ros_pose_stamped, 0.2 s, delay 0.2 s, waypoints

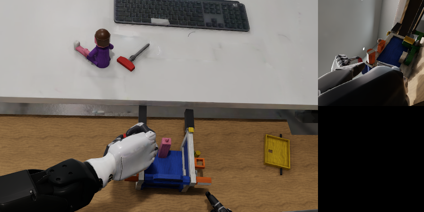R 304 -41 -43, 73 49 47, 55 0 -84, 23, tips -22 93 166, -23 137 174, -27 102 120, -46 104 116, -64 103 111. L 377 143 73, 85 -3 -52, 1 -100 7, 50, tips -6 83 166, -6 149 177, 7 99 121, 26 105 118, 44 109 116. Camera 8 192 713, 57 -13 -81, -2 -99 14
right_pose: {position: {x: 0.3036, y: -0.0410, z: -0.0433}, orientation: {x: -0.486, y: 0.167, z: -0.516, w: 0.686}}
right_gripper: {position: 0.0228}
right_thumb: {thumb_x: -0.0217, thumb_y: 0.0926, thumb_z: 0.1663}
right_index: {index_x: -0.0229, index_y: 0.1371, index_z: 0.1744}
right_middle: {middle_x: -0.0270, middle_y: 0.1019, middle_z: 0.1204}
right_ring: {ring_x: -0.0456, ring_y: 0.1041, ring_z: 0.1159}
right_little: {little_x: -0.0639, little_y: 0.1025, little_z: 0.1111}
left_pose: {position: {x: 0.3772, y: 0.1434, z: 0.0732}, orientation: {x: 0.872, y: 0.022, z: 0.489, w: 0.031}}
left_gripper: {position: 0.0500}
left_thumb: {thumb_x: -0.0061, thumb_y: 0.0826, thumb_z: 0.1662}
left_index: {index_x: -0.0056, index_y: 0.1495, index_z: 0.1766}
left_middle: {middle_x: 0.0066, middle_y: 0.0992, middle_z: 0.1215}
left_ring: {ring_x: 0.0257, ring_y: 0.1055, ring_z: 0.1181}
left_little: {little_x: 0.0443, little_y: 0.1086, little_z: 0.1156}

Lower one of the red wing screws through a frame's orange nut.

right_pose: {position: {x: 0.3036, y: -0.0415, z: -0.0430}, orientation: {x: -0.489, y: 0.167, z: -0.513, w: 0.686}}
right_gripper: {position: 0.0282}
right_thumb: {thumb_x: -0.0217, thumb_y: 0.0933, thumb_z: 0.1660}
right_index: {index_x: -0.0228, index_y: 0.1365, index_z: 0.1742}
left_pose: {position: {x: 0.3752, y: 0.1421, z: 0.0659}, orientation: {x: 0.873, y: 0.019, z: 0.487, w: 0.032}}
left_gripper: {position: 0.0000}
left_thumb: {thumb_x: -0.0062, thumb_y: 0.0824, thumb_z: 0.1662}
left_index: {index_x: -0.0056, index_y: 0.1494, index_z: 0.1766}
left_little: {little_x: 0.0443, little_y: 0.1086, little_z: 0.1157}
